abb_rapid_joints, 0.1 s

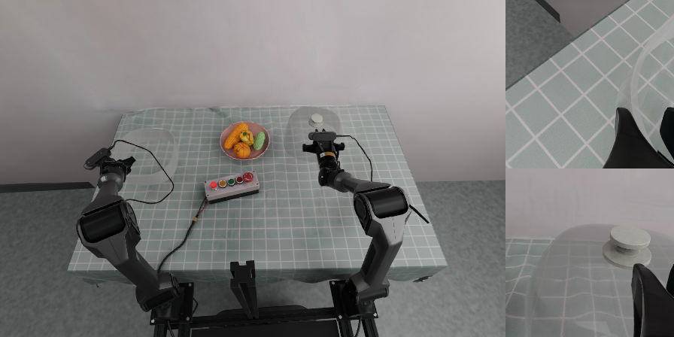R joints 10 107 -55 18 -43 -13, 510 -226 143, 99 -2 -15, -2 -100 1, 17. L joints 23 101 -66 28 20 -46, 398 501 97, 49 43 -76, 72 -69 7, 24. Camera -107 10 884, 54 1 -84, -2 -100 -2
T_ROB_R: MoveAbsJ [9.9,107.5,-54.7,17.7,-43.1,-12.7], vmax, fine, tool0;
T_ROB_R: g_MoveTo 17.2;
T_ROB_L: MoveAbsJ [22.6,101.3,-65.6,27.6,20.4,-45.9], vmax, fine, tool0;
T_ROB_L: g_MoveTo 23.9;

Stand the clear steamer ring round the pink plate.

T_ROB_R: g_MoveTo 17.9;
T_ROB_L: MoveAbsJ [23.4,106.3,-68.1,29.3,17.7,-47.1], vmax, fine, tool0;
T_ROB_L: g_MoveTo 23.5;
